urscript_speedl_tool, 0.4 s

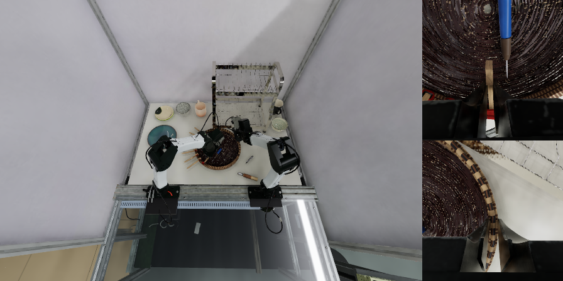R 161 923 565, -27 73 63, 90 -4 43, 14. L -25 934 423, 17 97 19, 78 -1 -62, 7. Camera 979, -2 87 50, 100 2 0

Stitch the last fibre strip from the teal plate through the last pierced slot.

speedl(in_tool([0.000, 0.000, 0.000, 0.00, 0.01, 0.00]), a=5) # right
rq_move(255) # right
speedl(in_tool([-0.031, 0.000, -0.004, 0.00, -0.01, 0.00]), a=5) # left
rq_move(255) # left
